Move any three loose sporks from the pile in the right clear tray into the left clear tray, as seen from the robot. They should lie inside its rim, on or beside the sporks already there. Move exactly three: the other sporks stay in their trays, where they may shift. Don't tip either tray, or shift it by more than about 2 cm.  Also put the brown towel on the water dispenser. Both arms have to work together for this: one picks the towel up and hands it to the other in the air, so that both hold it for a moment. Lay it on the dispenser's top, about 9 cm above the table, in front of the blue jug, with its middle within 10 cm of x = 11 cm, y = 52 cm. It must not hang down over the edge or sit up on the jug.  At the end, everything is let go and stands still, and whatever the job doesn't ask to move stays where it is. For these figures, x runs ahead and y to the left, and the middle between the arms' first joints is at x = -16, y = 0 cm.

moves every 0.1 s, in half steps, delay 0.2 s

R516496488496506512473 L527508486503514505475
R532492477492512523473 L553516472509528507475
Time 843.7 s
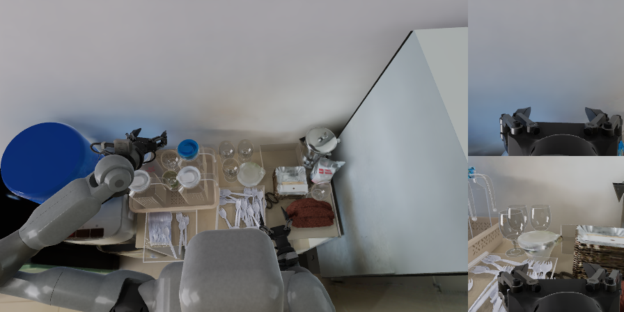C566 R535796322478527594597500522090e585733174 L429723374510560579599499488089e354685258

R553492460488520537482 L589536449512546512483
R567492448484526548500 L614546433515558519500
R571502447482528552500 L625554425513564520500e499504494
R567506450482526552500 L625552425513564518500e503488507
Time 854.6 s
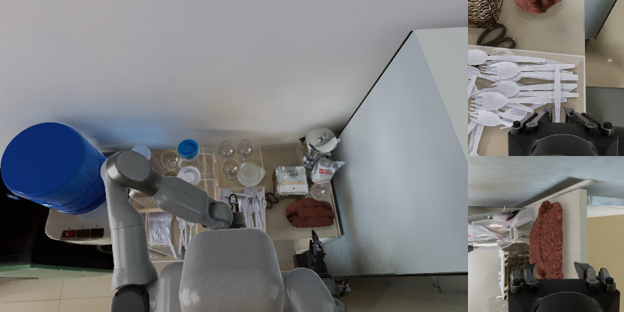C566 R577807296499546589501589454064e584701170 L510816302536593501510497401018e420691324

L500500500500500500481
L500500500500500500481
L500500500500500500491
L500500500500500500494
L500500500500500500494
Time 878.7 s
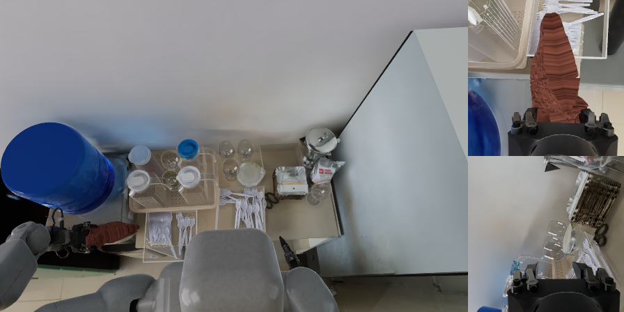C566 R542780290460509591526597502058e586696172 L368783292528594521517516403063e374648223

L382522528518486503490
L419532528510492502490
L439538525504494503490
L462534520
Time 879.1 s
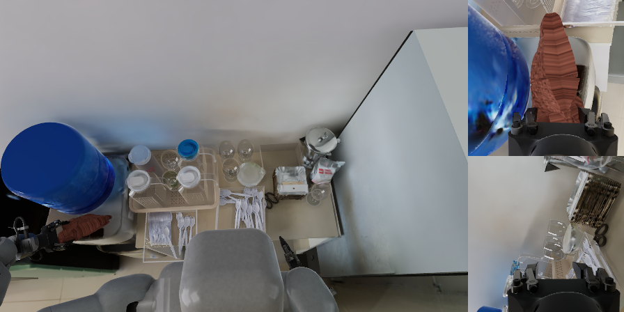C566 R542780290460509591526597502058e586696172 L344784297526589539527532409063e368657220

L475530518e476540500
L486518512e485528496
L494508511
L495504507
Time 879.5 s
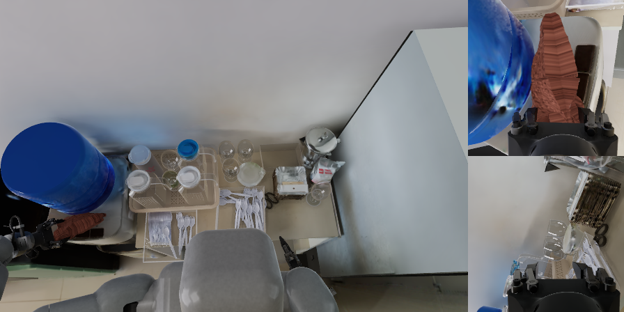C566 R542780290460509591526597502058e586696172 L337790300525588539528532410063e363664221

L495506505
L495506505
L497506506
L497504504
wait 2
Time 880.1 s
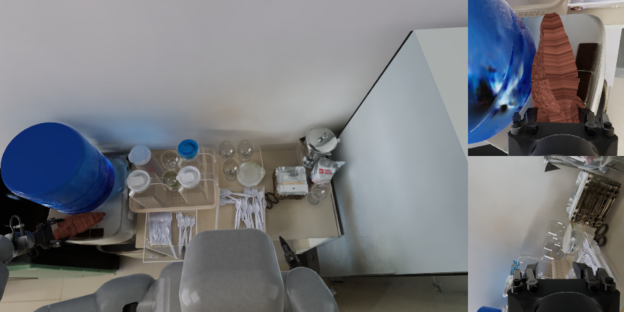C566 R542780290460509591526597502058e586696172 L337790301525588540528533410063e362665221

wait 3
L500500500500498512490
L498500498500496524490
L509498497501496522490
L511500498499496516490
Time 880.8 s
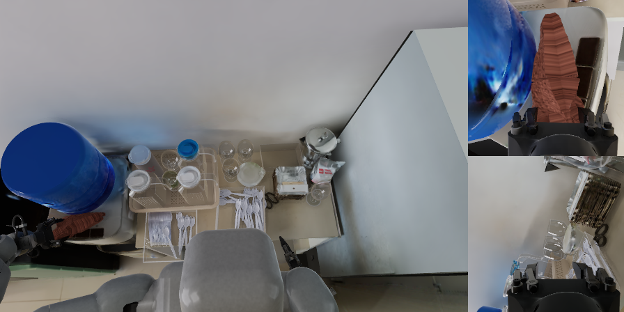C566 R542780290460509591526597502058e586696172 L335791301517590540527535410063e363663221

L511500498499498508490
L508500499
L506500499
hold
